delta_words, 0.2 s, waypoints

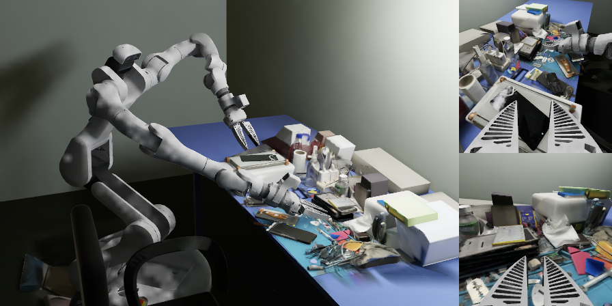R 349 809 1552, 91 41 4, 5 -1 -100, 29. L 91 654 1894, 47 77 -43, -69 1 -73, 61. Camera 841, 0 34 94, 100 0 0

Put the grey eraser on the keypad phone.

R right 4 down 4 away 2 tipaway 0 close 1 L right 0 tipaway 0 open 1
